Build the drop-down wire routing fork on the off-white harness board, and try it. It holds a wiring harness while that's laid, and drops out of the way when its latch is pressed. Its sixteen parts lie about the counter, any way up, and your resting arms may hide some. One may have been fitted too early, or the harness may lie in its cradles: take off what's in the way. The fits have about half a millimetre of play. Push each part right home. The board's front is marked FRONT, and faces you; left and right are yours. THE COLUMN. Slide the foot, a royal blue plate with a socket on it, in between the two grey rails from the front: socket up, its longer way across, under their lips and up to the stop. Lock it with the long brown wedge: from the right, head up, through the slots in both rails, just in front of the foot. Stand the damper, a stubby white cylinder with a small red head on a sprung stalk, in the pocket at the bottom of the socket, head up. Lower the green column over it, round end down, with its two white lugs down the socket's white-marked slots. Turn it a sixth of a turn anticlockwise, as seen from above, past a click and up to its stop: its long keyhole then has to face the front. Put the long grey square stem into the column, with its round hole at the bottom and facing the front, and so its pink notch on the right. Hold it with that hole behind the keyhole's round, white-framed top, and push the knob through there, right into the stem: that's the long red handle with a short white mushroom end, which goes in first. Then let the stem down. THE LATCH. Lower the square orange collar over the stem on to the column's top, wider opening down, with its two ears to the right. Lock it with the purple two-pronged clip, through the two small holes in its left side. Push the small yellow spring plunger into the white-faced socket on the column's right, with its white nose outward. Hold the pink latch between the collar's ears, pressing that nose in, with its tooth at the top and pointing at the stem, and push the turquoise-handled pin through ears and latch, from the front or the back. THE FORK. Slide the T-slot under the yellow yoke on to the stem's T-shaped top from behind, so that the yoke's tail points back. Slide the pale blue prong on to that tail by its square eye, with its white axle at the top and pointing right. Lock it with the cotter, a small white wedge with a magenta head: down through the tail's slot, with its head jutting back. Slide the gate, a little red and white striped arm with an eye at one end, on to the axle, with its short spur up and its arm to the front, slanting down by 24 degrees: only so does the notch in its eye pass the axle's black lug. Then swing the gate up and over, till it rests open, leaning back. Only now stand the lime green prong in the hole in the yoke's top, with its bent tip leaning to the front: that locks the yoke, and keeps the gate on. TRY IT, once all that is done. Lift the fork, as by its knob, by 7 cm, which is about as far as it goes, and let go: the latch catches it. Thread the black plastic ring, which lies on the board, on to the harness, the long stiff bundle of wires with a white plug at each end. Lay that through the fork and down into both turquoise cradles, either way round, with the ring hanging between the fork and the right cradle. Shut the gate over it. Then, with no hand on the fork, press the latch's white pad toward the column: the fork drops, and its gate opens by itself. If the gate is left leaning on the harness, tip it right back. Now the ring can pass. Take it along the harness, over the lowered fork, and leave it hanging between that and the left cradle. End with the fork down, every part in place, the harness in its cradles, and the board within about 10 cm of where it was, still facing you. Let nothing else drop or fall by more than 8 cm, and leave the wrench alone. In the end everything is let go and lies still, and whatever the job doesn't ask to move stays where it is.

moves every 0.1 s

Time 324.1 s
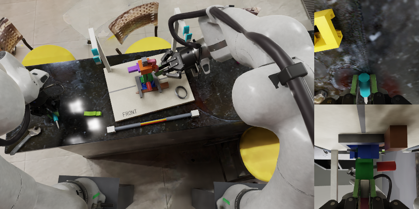C571 R497706355411540476526499403012e563593288 L389730317511597477591500541016e424574272

R498499499
hold
hold
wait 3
L502483498
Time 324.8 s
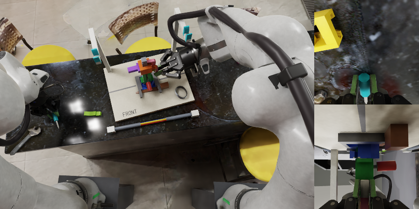C571 R497705355411540476526499403012e563593288 L389729317511597476591500540016e423573271

L504466497
L512455494499506500490
L522449492500512500490
L531453488501518500490
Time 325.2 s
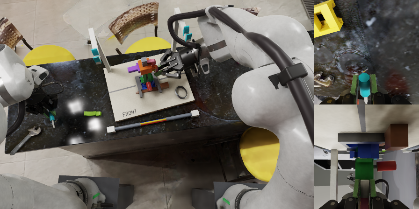C571 R497705355411540476526499403012e563593288 L390720315506596472595503531016e421570261

L535460485501522500490
L538467482501524500490
L539471482501525500490
L539474482501525501490
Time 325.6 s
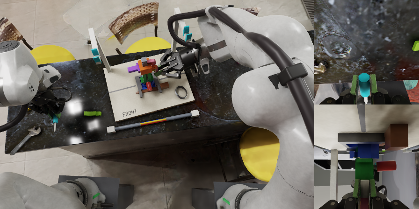C571 R497705355411540476526499403012e563593288 L400712310499596471600503505016e416566245

L538476483500525501490
L538477485500526501490
L537478487500526501490
L536479489501528500490
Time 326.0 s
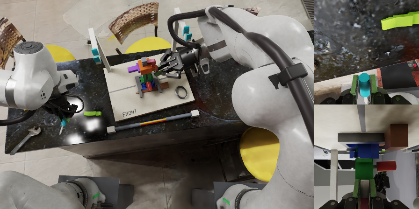C571 R497705355411540476526499403012e563593288 L412707306491595471598503478016e414566235

L535479491501528500490
L535479493501528499490
L535479495501529499490
L535479498501529499490
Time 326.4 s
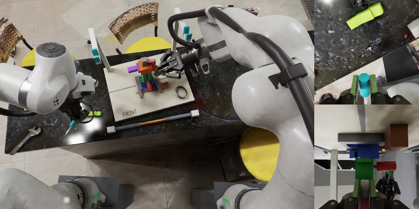C571 R497705355411540476526499403012e563593288 L424703304485595474588501452016e412567229

L535479499501529499490
L534480501502528499490
L534481502502527499490
L534481503502526498490
